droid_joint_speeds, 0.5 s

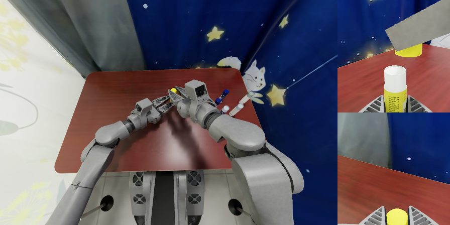R joints -79 -7 -10 -130 -6 -57 23, 436 -51 143, 77 42 -47, 48 -88 -1, 24. L joints 72 9 13 -85 1 3 -36, 446 -43 55, 64 -72 -26, -75 -67 -1, 23. Base. Camera 128 -35 563, 43 2 -90, -1 -100 -2

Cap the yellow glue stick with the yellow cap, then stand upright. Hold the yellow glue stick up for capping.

[0.02, 0.00, 0.00, 0.02, 0.00, 0.01, 0.00, 1.00, 0.02, -0.01, 0.01, -0.01, 0.01, 0.00, 0.01, 1.00, 0.000, 0.000, 0.000]
